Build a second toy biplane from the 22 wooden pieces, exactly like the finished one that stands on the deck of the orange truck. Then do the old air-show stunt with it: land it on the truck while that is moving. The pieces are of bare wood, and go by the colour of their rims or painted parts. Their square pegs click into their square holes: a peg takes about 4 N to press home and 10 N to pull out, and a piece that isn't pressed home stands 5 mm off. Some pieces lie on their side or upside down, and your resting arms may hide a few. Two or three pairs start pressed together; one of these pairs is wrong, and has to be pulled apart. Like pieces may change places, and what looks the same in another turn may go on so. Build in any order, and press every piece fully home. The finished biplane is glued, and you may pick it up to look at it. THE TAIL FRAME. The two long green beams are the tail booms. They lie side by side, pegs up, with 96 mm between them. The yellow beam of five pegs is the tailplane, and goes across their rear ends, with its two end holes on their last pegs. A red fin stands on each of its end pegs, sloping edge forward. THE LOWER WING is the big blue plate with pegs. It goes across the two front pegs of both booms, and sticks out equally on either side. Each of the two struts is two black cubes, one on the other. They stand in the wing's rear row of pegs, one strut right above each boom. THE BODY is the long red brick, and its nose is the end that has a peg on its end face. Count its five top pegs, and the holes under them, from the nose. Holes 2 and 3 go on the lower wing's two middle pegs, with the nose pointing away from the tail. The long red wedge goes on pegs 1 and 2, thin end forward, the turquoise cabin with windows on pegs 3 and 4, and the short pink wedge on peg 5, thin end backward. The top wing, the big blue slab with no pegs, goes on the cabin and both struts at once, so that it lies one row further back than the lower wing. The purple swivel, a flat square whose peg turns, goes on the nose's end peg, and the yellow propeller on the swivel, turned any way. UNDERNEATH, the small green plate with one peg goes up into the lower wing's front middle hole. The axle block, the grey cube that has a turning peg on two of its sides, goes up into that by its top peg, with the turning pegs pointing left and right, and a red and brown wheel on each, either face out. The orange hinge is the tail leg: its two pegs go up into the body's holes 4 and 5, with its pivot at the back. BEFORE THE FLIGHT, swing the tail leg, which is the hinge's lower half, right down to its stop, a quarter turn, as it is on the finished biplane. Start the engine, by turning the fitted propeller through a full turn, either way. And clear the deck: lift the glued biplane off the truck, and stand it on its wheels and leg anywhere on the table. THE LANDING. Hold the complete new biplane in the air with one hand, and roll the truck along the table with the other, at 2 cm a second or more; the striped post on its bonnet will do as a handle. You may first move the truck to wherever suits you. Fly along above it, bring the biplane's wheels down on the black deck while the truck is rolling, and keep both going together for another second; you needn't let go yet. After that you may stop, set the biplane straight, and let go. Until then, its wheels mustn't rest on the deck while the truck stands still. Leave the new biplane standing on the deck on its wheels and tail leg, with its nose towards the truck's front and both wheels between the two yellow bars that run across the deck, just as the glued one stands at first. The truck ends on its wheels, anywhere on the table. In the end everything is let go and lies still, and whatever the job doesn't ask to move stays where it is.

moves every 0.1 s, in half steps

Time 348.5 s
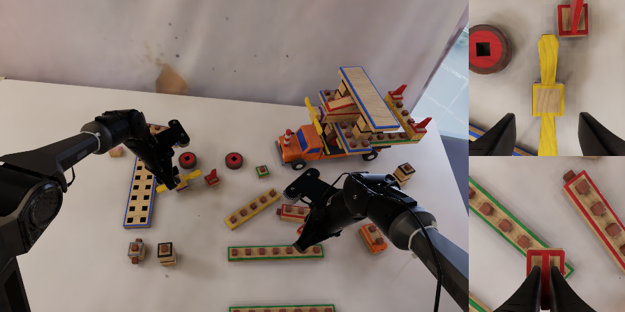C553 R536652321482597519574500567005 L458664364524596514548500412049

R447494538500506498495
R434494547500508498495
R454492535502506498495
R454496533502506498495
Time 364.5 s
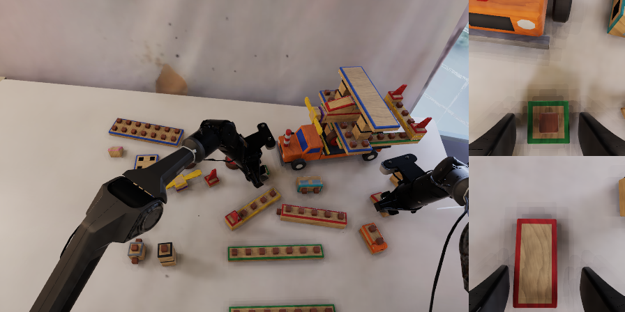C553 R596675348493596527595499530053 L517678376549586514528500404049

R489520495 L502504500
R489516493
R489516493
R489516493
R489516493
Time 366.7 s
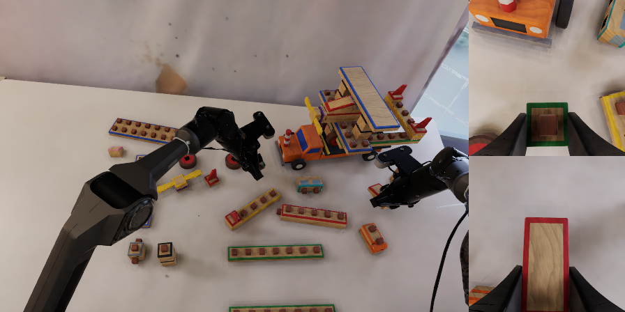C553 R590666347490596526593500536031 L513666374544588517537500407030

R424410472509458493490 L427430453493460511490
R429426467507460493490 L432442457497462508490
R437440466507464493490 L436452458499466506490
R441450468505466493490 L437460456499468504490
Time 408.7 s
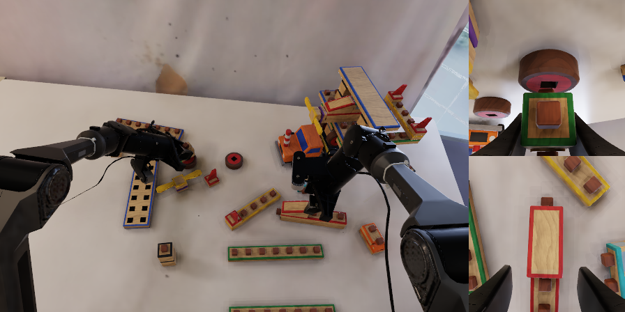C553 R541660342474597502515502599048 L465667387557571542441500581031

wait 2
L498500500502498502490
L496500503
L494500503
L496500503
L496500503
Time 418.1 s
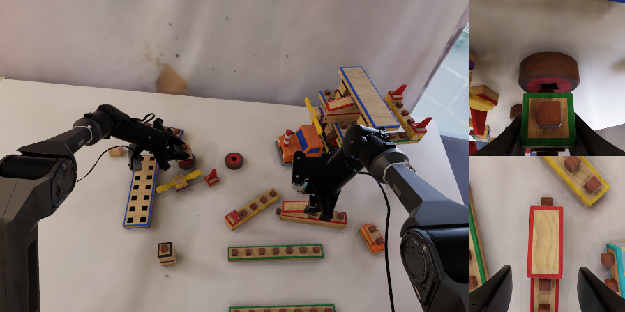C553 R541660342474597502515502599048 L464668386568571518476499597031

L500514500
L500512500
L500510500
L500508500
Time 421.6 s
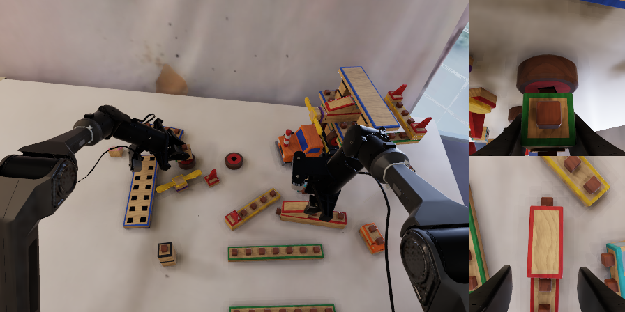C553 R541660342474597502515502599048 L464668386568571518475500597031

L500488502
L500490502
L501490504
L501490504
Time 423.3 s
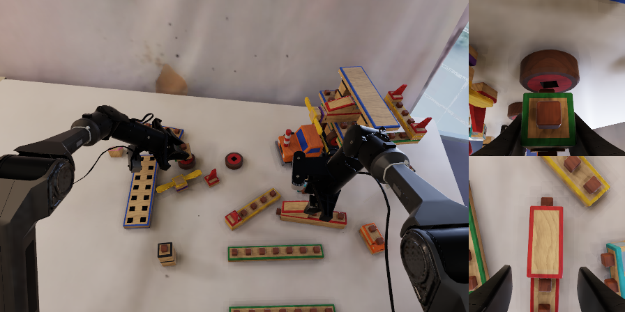C553 R541660342474597502515502599048 L464667386568571521470500596031

L502510500500472498490
L500512502500480500490
L504512499500490500490
L504512499
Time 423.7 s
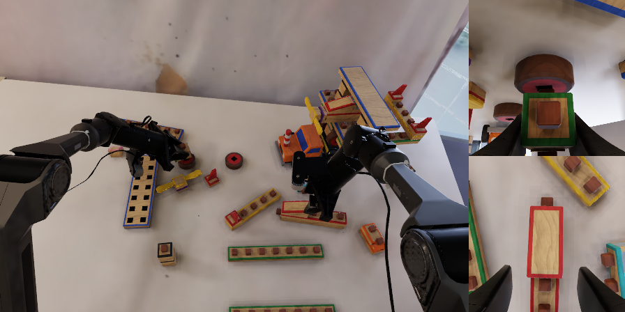C553 R541660342474597502515502599048 L463668386565570528461499592031

L504514497
L504512497
L503512495
L503512495
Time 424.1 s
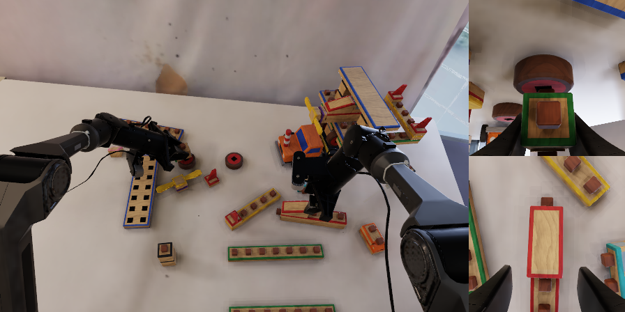C553 R541660342474597502515502599048 L463668387565570529460499592031

L503512495
L504510497
L504510497
L504510497
L504508497
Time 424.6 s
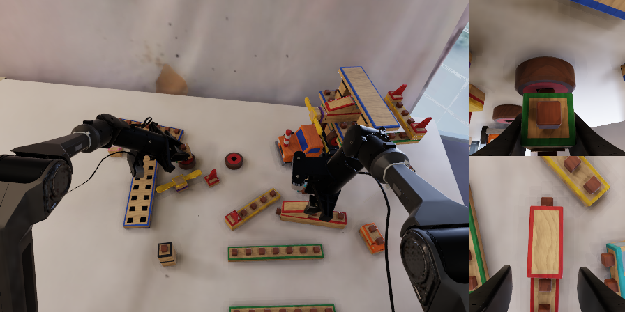C553 R541660342474597502515502599048 L463668386565570529460499592031

L502506498
L500506498
L498504498
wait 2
L500506500500502500490
L500510500500506502490
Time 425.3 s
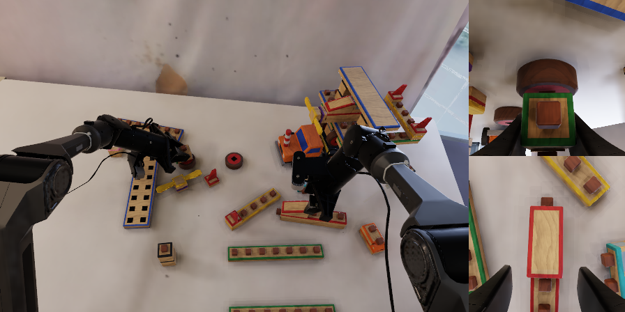C553 R541660342474597502515502599048 L464669386565570529460499592031

L497532494496504503490
L495548491492504503490
L491570479483504508490
L489590467471504512490
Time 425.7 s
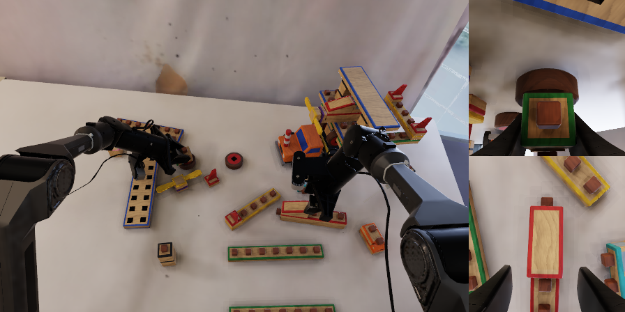C553 R541660342474597502515502599048 L464671386565571527462500592031

L487586465480504513490
L489588463488504514490
L489586461491504507490
L487584463492502501490
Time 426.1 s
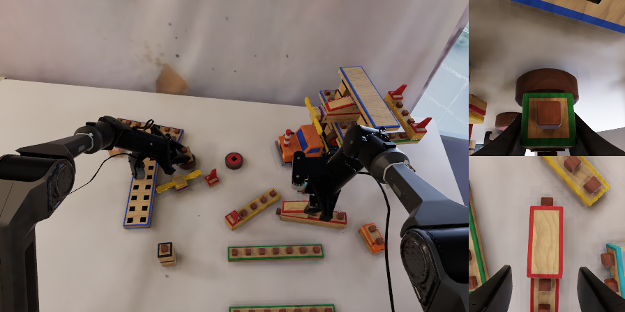C553 R541660342474597502515502599048 L464671386565571527462499593031

L487584465484502502490
L487584465476502503490
L489584465475504509490
L491586465478504515490
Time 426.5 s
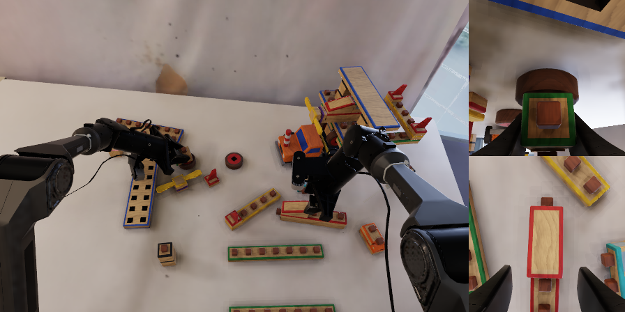C553 R541660342474597502515502599048 L464671386568568528462501592031

L497550478489502512490
L503512495497500506490
L504502497501500504490
L504494499503500504490
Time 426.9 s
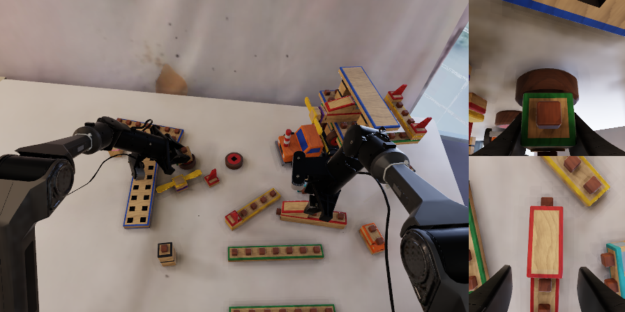C553 R541660342474597502515502599048 L464671386567569527462500592031

L504498497
hold
hold
hold
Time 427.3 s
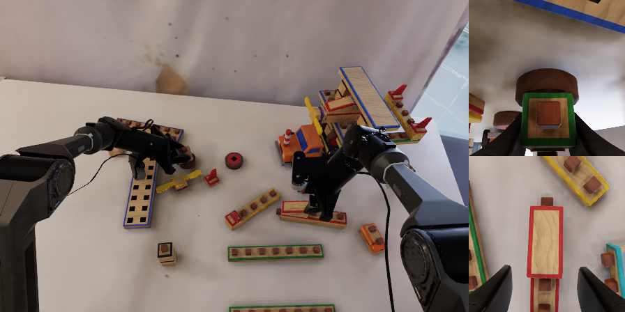C553 R541660342474597502515502599048 L464671386566570528461499592031

L500500498500500502540
L500500500500500500540
L483486494500500500536
L466470490500500500516
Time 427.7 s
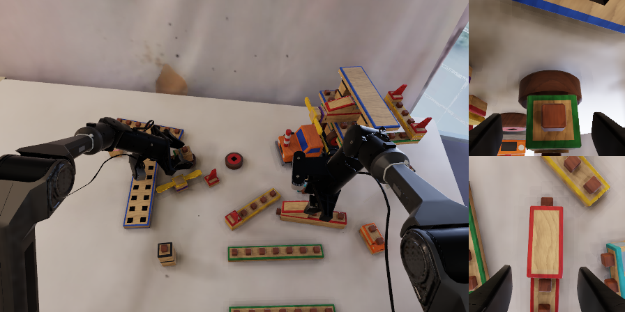C553 R541660342474597502515502599048 L464671385565570528462499592071

L469448478509508505500
L470432472515516510500
L487426465524524515500
L499428464529530518500
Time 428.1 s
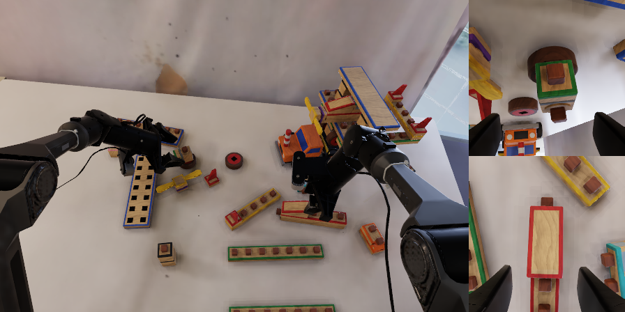C553 R541660342474597502515502599048 L460662382564572529467491594073

L505434463531532518500
L511438462531532520500
L515440460531534520500
L515442460533534520500
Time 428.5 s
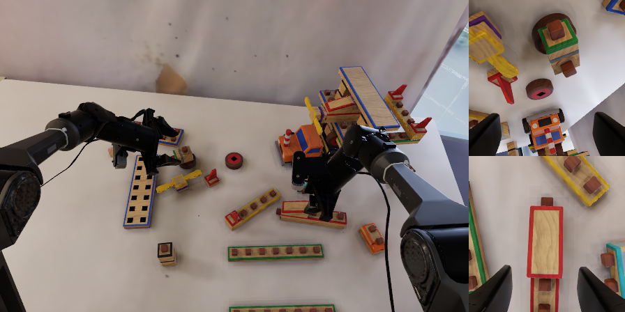C553 R541660342474597502515502599048 L462650375561573530488470595073

L511444462533532520500
L511446462535532519500
L509448460533532522500
L509448462535532521500
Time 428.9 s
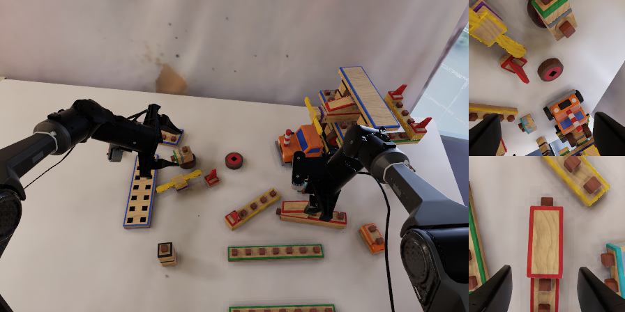C553 R541660342474597502515502599048 L464642368559574532509455589073

L507450463535530521500
L505452465535530521500
L504458467535530521500
L504460469533532522500
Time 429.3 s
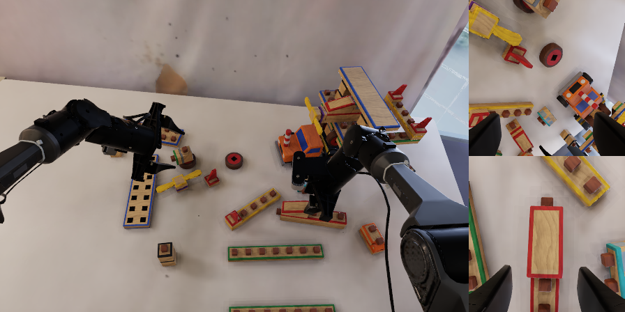C553 R541660342474597502515502599048 L465634361557574535529442576073

L504466473534532524500
L505470477534532524500
L505474481534532524500
L506478487534532524500
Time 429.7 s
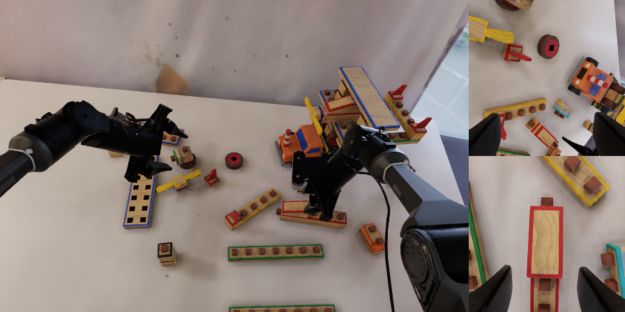C553 R541660342474597502515502599048 L467630357555575537549435558073

L507480493532532524500
L506482497532532526500
L508488501532532526500
L509488507532532526500
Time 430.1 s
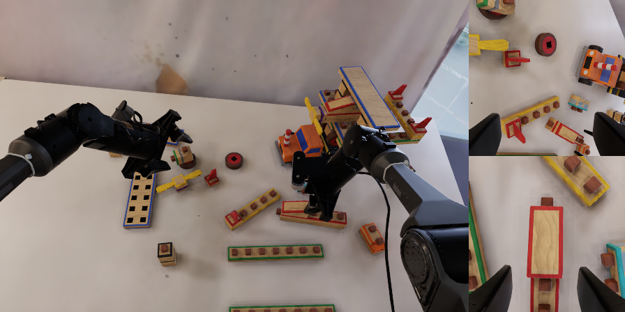C553 R541660342474597502515502599048 L468629355552576539567436538073

L512492514530534526500
L515492520530534526500
L518498528530534526500
L521508533528534526500
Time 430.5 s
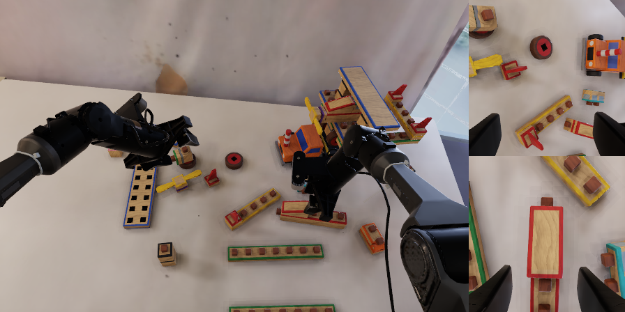C553 R541660342474597502515502599048 L470628356549577540579441517073

L524516539526534527500
L526520543526536527500
L529528547524536529500
L531532550524536529500
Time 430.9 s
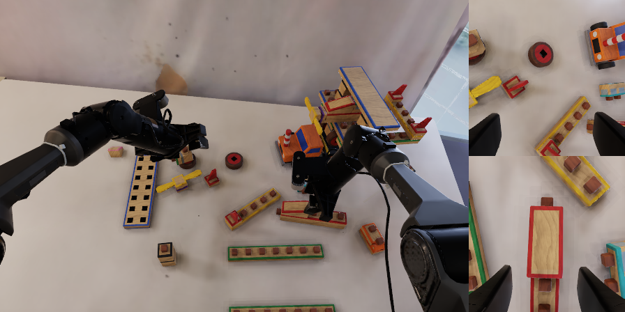C553 R541660342474597502515502599048 L475634361545580539588454491073

L534540554522536529500
L536544556522536527500
L538550555522536527500
L540552553522538527500
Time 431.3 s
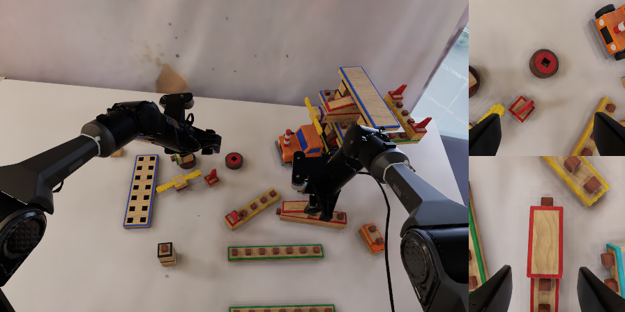C553 R541660342474597502515502599048 L481642368541583538590469469073

L539554549522538527500
L539556547520538528500
L540558545520538526500
L540558543519536524500
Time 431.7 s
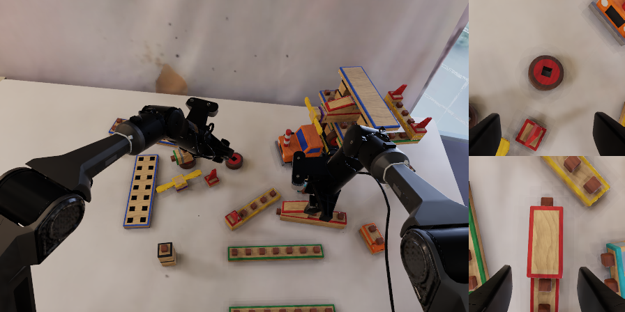C553 R541660342474597502515502599048 L486652374537585537585484450073

L529540532516526516500
L524534529514522514500
L522528527512518513500
L522528527512518511500
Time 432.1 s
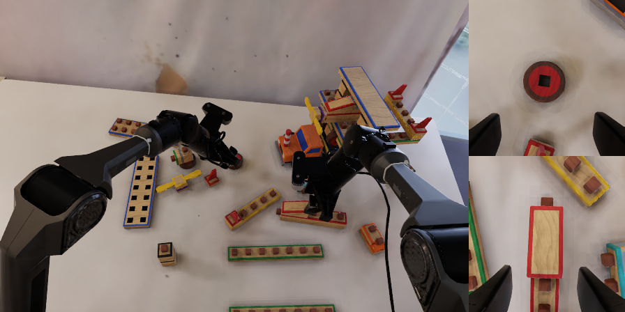C553 R541660342474597502515502599048 L491660377535587536578495437073

L517522522509514507500
L513518520509510505500
L511514519506506501500
L511510519506504501500
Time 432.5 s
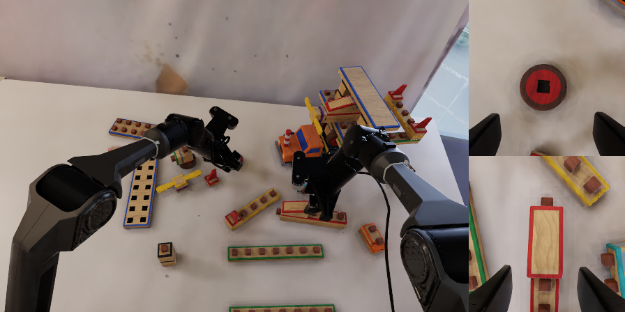C553 R541660342474597502515502599048 L493664379534587536574499433073

L511510519506504501500
L511510519506504501500
L510510517504504501500
L510508517
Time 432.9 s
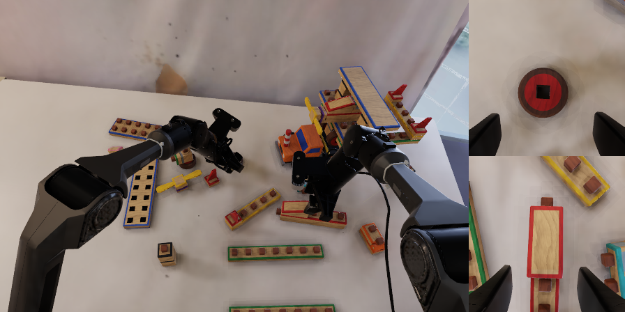C553 R541660342474597502515502599048 L494667380534587536573500432073

L506504513
L503500510
L503498508
L503498508
L501498508
L501498508
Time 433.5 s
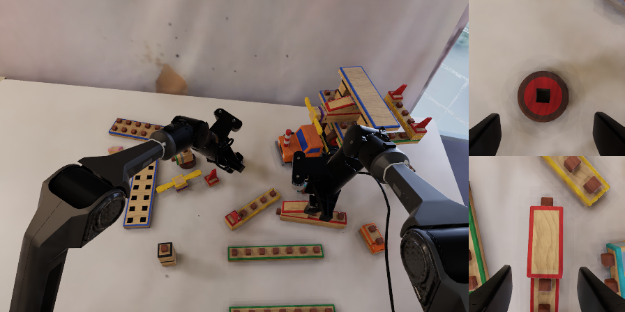C553 R541660342474597502515502599048 L494668380534587537573501431073

L501498508
L501498506
L499498504
hold
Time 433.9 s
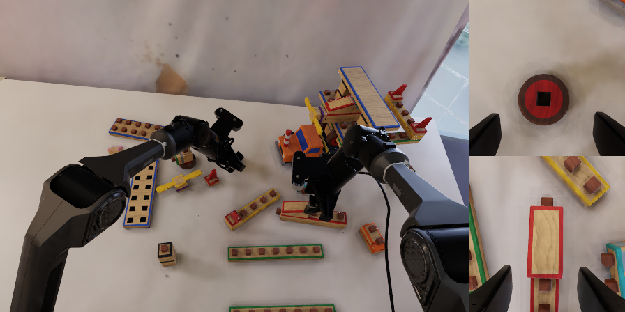C553 R541660342474597502515502599048 L495667381534587537572501431073

hold
L504512512500506500500
L507526519500512498500
L506524515498510498500
L506526511
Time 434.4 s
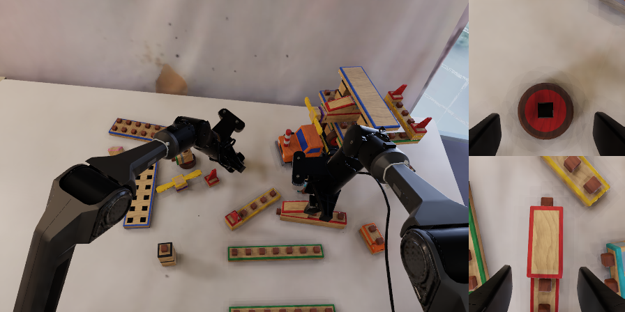C553 R541660342474597502515502599048 L496670383536586536568503427073

L509524509
L511522507
L508522503498498498500
L508518501
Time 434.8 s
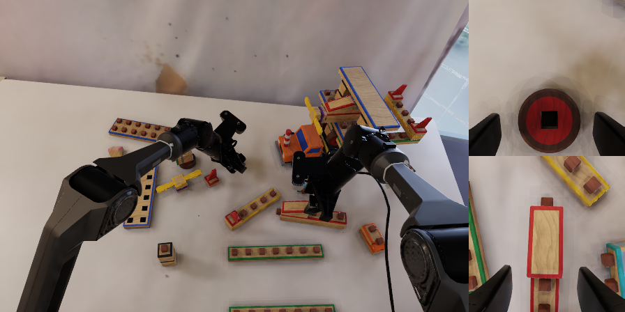C553 R541660342474597502515502599048 L497674385536586536568502426073

L508516503
L509514505
L511514507
L511510505
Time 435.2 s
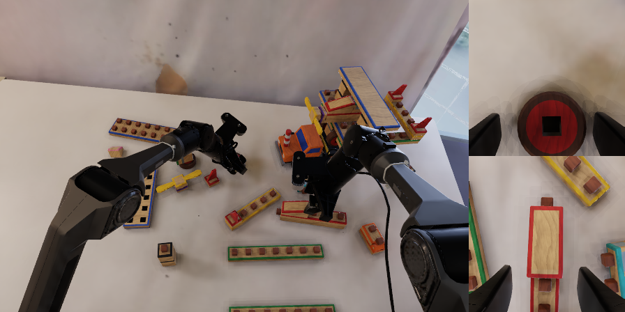C553 R541660342474597502515502599048 L498677386536586536568502426073

L508506501
L506502499
L506500499
L506498499
